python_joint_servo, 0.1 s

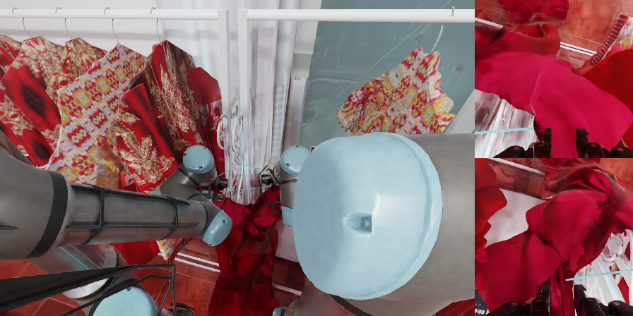R joints 92 -89 141 -174 -88 0, 473 -88 1225, 54 6 -84, -6 100 3, 29. L joints 50 -93 142 -159 -70 -39, 458 161 1199, 45 7 -89, -7 100 4, 30. Camera -112 -1 1853, 75 7 -65, 6 -100 -4
right.servo_j([1.611, -1.552, 2.454, -3.045, -1.535, -0.002])
right.gripper.move(0.029)
left.servo_j([0.879, -1.616, 2.483, -2.768, -1.229, -0.687])
left.gripper.move(0.030)

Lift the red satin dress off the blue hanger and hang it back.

right.servo_j([1.612, -1.539, 2.451, -3.056, -1.535, -0.003])
right.gripper.move(0.030)
left.servo_j([0.883, -1.604, 2.483, -2.781, -1.232, -0.682])
